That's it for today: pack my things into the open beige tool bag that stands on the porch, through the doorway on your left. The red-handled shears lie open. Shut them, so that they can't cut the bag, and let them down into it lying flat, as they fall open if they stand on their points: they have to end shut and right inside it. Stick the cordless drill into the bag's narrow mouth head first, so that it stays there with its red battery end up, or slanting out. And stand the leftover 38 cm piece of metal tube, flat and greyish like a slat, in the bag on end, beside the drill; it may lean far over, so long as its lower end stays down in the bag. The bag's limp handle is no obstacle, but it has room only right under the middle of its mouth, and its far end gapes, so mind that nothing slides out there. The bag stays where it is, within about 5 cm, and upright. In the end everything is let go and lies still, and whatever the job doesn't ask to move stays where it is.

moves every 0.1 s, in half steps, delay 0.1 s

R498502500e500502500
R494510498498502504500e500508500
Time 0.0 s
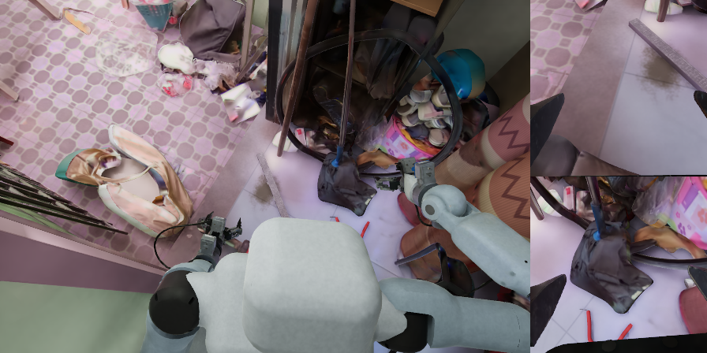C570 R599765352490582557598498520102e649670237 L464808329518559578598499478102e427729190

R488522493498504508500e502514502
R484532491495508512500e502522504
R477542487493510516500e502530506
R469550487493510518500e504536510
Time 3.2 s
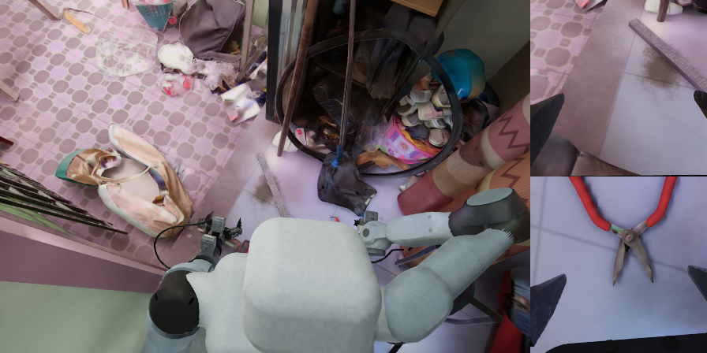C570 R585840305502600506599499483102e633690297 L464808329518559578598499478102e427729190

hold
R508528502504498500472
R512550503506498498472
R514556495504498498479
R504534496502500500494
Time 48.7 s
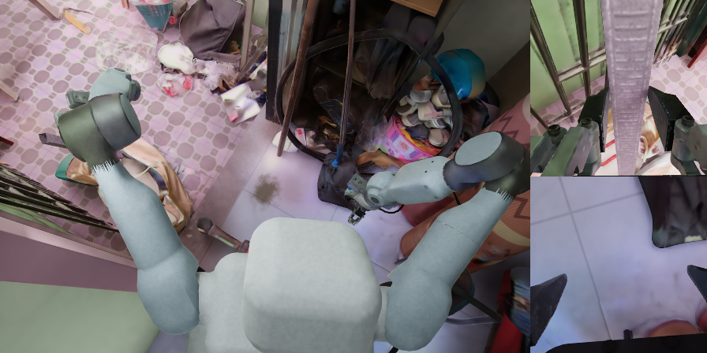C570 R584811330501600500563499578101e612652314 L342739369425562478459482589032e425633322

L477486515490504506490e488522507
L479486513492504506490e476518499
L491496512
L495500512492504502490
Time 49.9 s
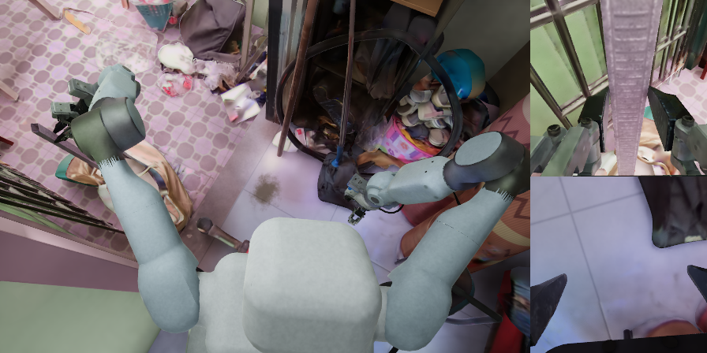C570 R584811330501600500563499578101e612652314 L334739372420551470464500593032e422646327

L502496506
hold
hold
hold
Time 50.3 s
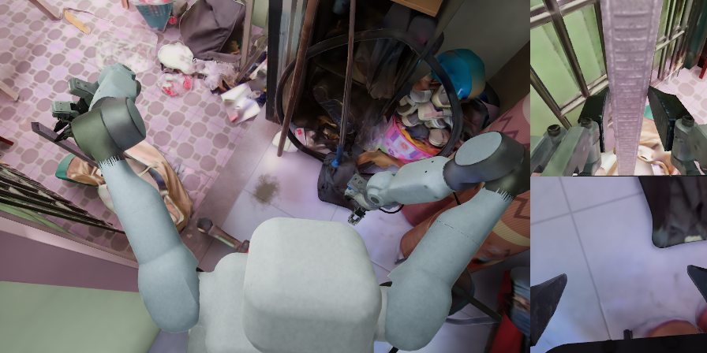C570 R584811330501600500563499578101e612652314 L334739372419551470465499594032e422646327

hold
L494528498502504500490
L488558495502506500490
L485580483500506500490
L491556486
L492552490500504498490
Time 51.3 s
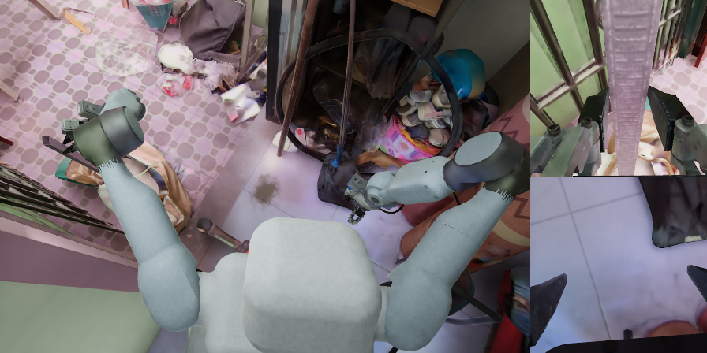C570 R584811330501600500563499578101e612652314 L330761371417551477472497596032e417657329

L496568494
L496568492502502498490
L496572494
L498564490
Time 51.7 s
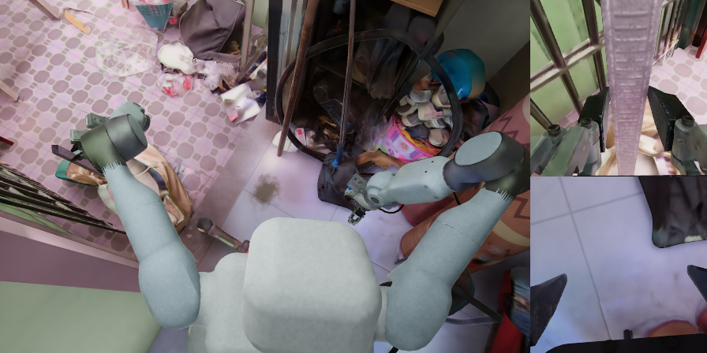C570 R584811330501600500563499578101e612652314 L330775370417552480474496596032e416667330

L498566492502502500490
L496570496
L497566488
L496548494
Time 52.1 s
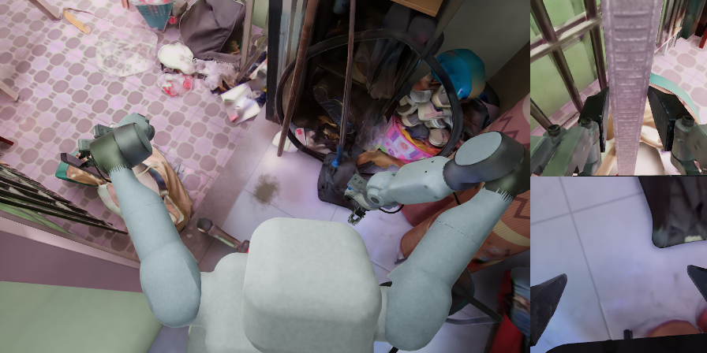C570 R584811330501600500563499578101e612652314 L330788369417552481475495597032e415677331

L498538500
L500522500502502500525
L498510498500500500525
L498502496500498500522e508502504
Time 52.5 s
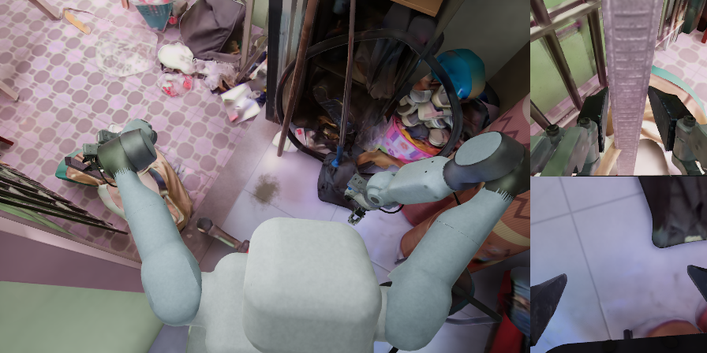C570 R584811330501600500563499578101e612652314 L329794369417552482476494597040e416683331

L500502498500500500507
hold
L498502496
hold
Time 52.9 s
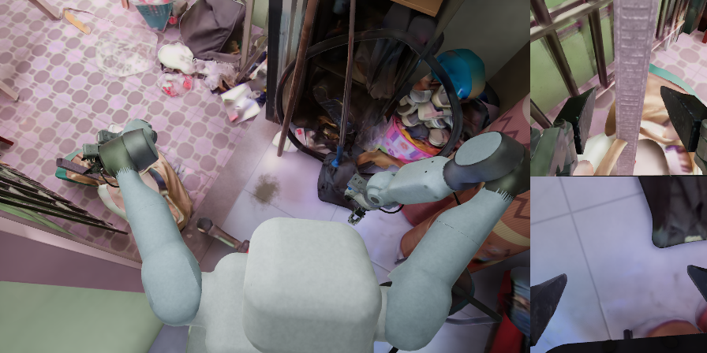C570 R584811330501600500563499578101e612652314 L329794369417552482475494597054e417682332

L528470505500500500511
L557438513500500500511
L575422521500500500518
L575422517500500500513
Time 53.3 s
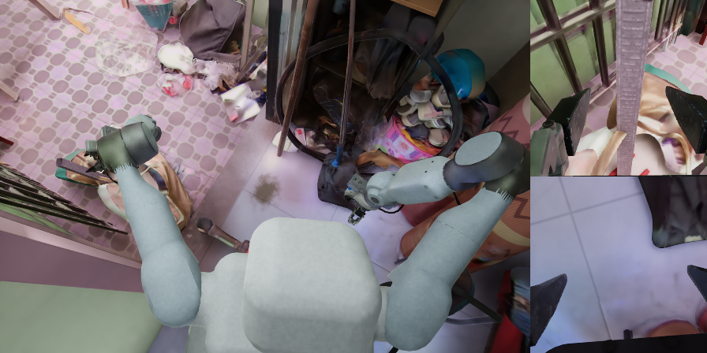C570 R584811330501600500563499578101e612652314 L336786371417552481475494597065e419675333

L542454506500500500508
L514484501
L496500492
L498500496
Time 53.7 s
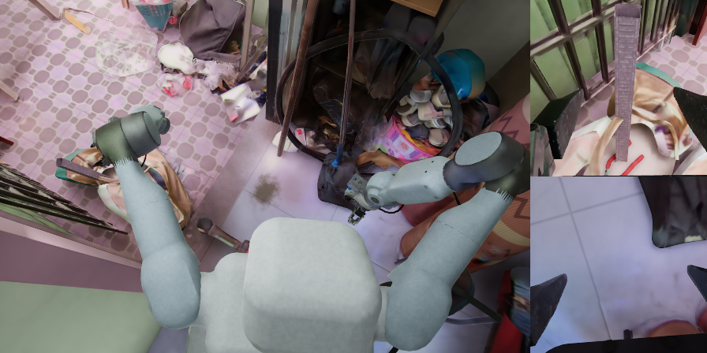C570 R584811330501600500563499578101e612652314 L344779372417552482475494597074e422666334

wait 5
R484496501502482500500
R466494502504466500500
R456492500504462502500
R456492498504462502500
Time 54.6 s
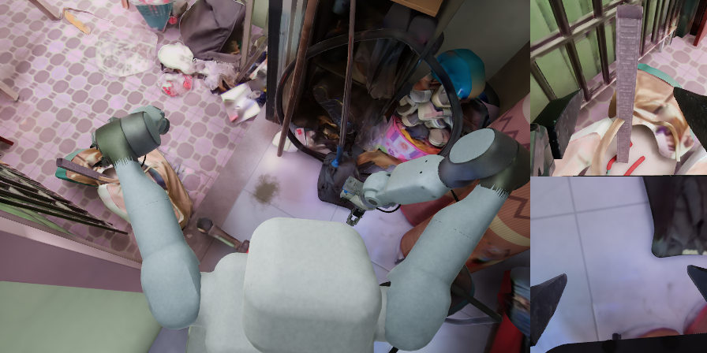C570 R580811331501600502550497587101e608651316 L344779372417552481475494597074e422666334

R456492498504462502500
R454492498504462502500
R454494498504462500500
R454494496504462500500
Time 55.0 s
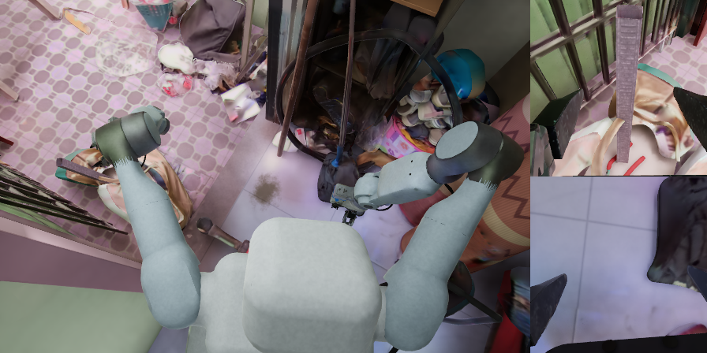C570 R571809331499600506524495597101e601650320 L344779372417552481475494597074e422666334

R452494496506462500500
R454494494506462500500
R452494492504460500500
R454496494504462500500e486504507
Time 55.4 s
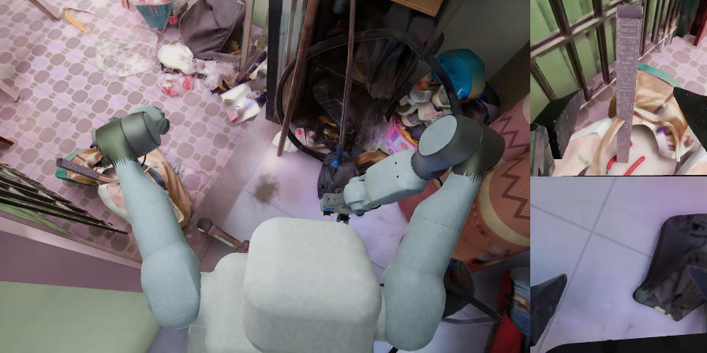C570 R562809330497600509496491600101e593648323 L344779372417552481475494597074e422666334

R452496494506462500500e496510506
R451498488504464500500
R449498484504462500500
R453500488504460500500e484512509
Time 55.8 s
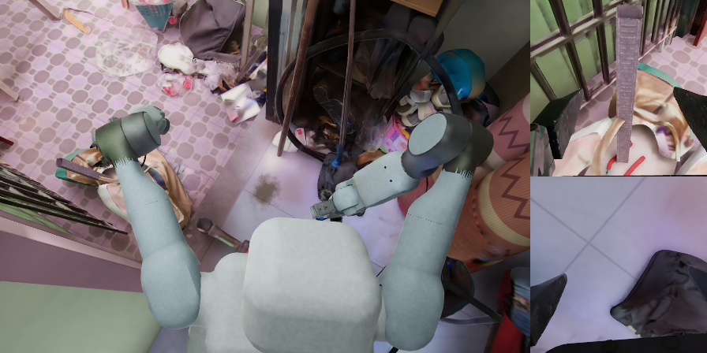C570 R553808329495599512469487594101e589649325 L344779372417552481475494597074e422666334

R453500486504462498500e494516508
R451500486504464498500
R447500482504462500500
R451502482506462500500e482516509
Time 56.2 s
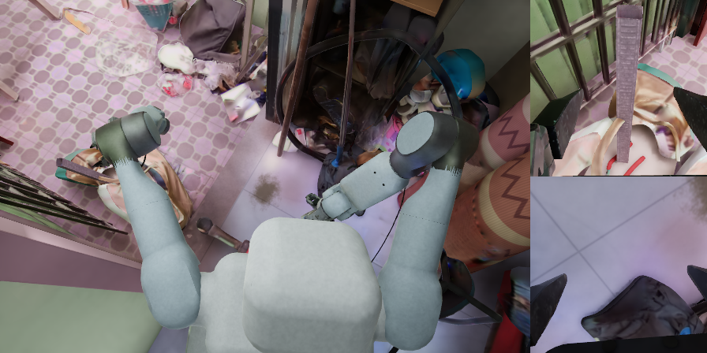C570 R543807327492599514444484581101e583651327 L344779372417552481475494597074e422666334

R451502482506462498500e492522510
R449502480504464498500
R447502482504462498500
R451504482506462498500e471516511
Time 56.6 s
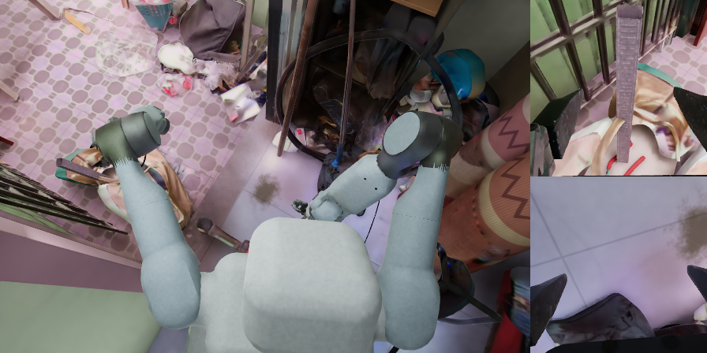C570 R533808325490598516423482562101e577653329 L344779372417552481475494597074e422666334

R451504480506462498500e484524509
R451506476504464500500
R449504478506462498500
R451504480506462498500
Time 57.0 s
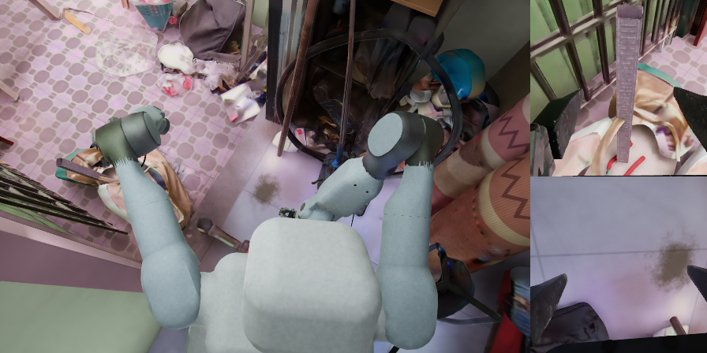C570 R523808321486598517409481537101e571656331 L344779372417552481475494597074e422666334

R451506480506462498500e502538508
R453508480508464498500e514548511
R449506478508466498500
R447506476506464498500
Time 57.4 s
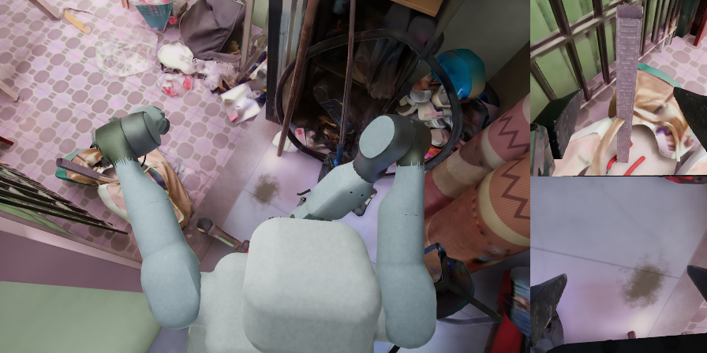C570 R514809317483597519402482509101e568662333 L344779372417552481475494597074e422666334

R447508478506464498500e506550506
R451510478506464498500e512558507
R451510476506464500500
R451508478508464500500
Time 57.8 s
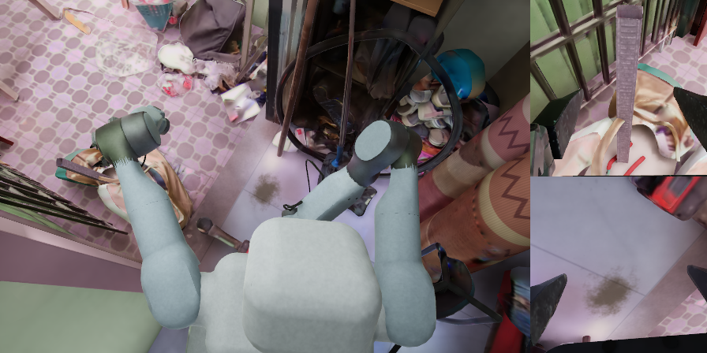C570 R504811313480596519403484480101e568672334 L344779372417552481475494597074e422666334

R453508478508464498500e506562500
R451510476508466498500e512568499
R451512478508466498500
R453512476506464498500
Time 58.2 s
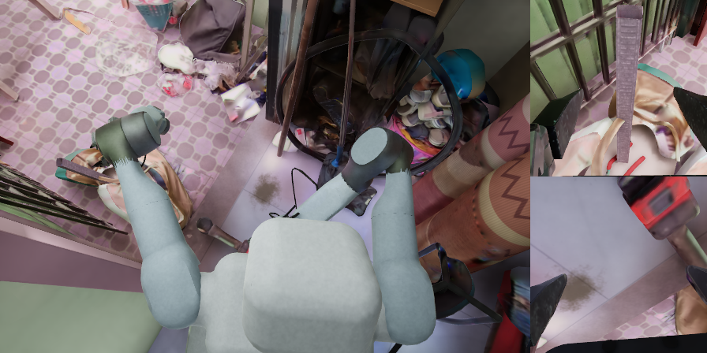C570 R494812309476595520412487454101e568683334 L344779372417552481475494597074e422666334

R455510480508464498500e506564492
R457510480510466498500e510570490
R473508483504482500500
R475508487504484500500
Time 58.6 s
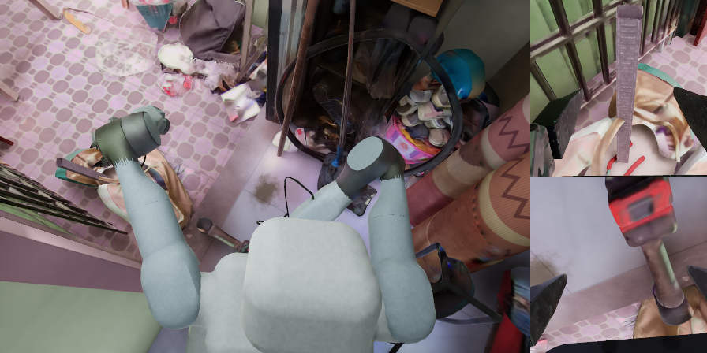C570 R486814305473594519426492433101e568694333 L344779372417552481475494597074e422666334

R474506493506478498500e500536492
R473506487506478498500e504542490
R484506493502490500500
R488506493502492500500
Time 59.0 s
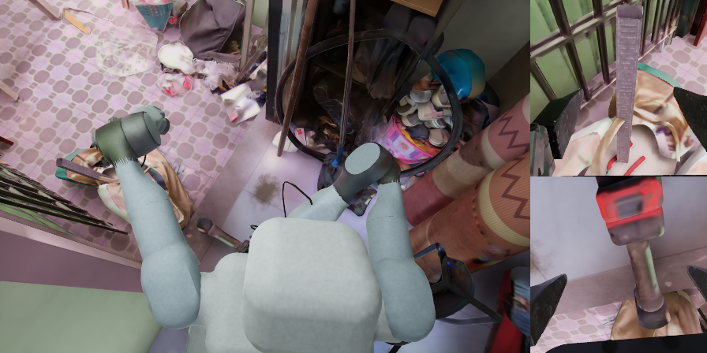C570 R481815303471594519436496423101e568700331 L344779372417552481475494597074e422666334

R486504495504488500500e513534489
R488504493504488498500e523546485
R490506494500494500500
R486504493502492500500
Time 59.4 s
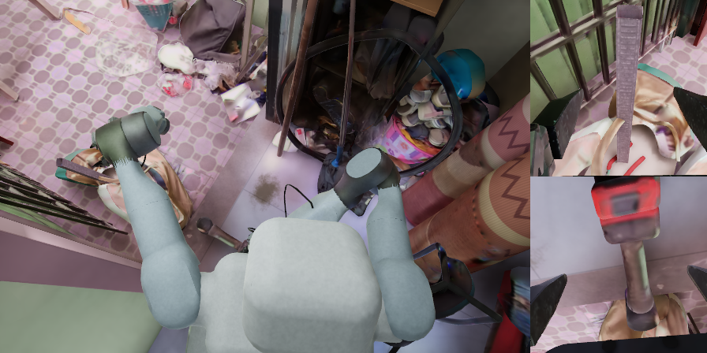C570 R479816302470593519442498418101e570706330 L344779372417552481475494597074e422666334

R490504498502492500500e515534487
R490504496502490500500e523544481
R496504496
R496500498
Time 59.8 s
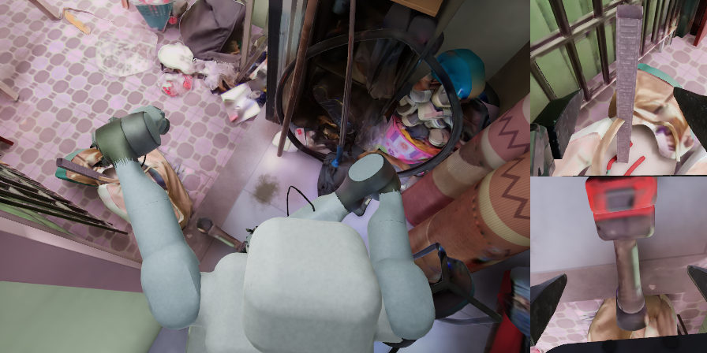C570 R477817301468593518448499415101e572711328 L344779372417552481475494597074e422666334

Re508516492
Re508516492
hold
hold
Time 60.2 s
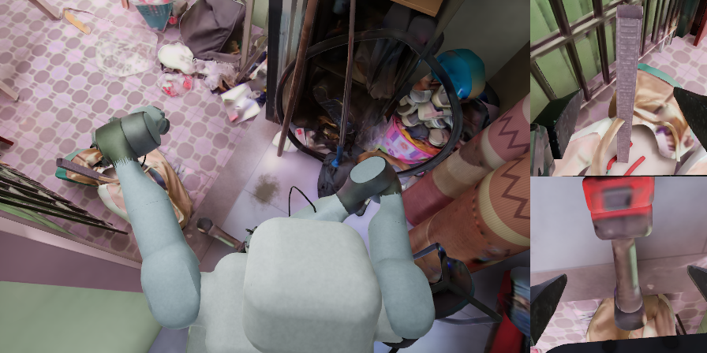C570 R477817301468593518448499415101e573713327 L344779372417552481475494597074e422666334

hold
R492530506
R481558511
R479570511e491564470
R479570513500502498494e498570462
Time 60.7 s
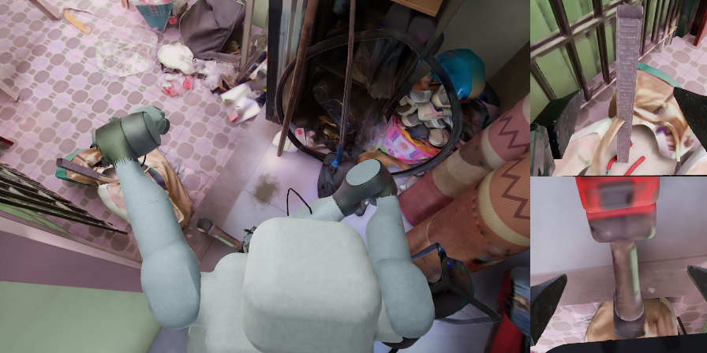C570 R474823303468593519448499414101e571717325 L344779372417552481475494597074e422666334

R482566507498504498494
R484556509500502500495
R492534506e507542470
R496530506500500498492e516548465
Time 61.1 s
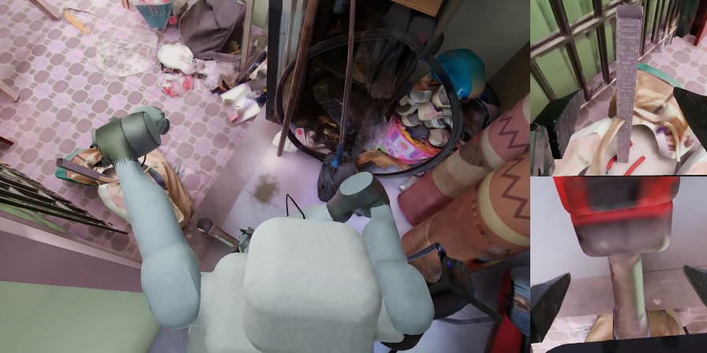C570 R470834305468593519448500415095e569726320 L344779372417552481475494597074e422666334

R492530502498502500493
R490528504498502500495
R494522504
R496518502e509532472
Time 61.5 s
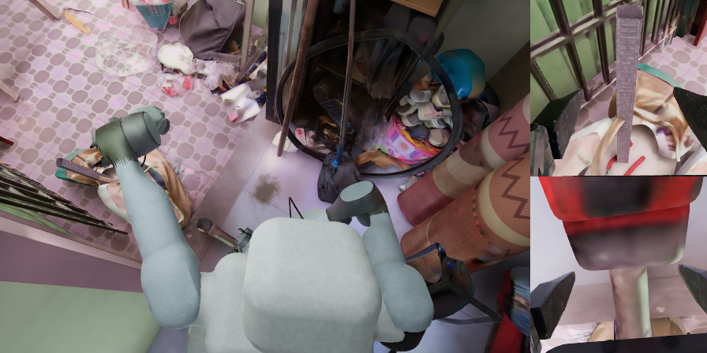C570 R469840306469593519447499415089e570733315 L344779372417552481475494597074e422666334

R498516500e515534469
R498516496
R496512500
R496512502
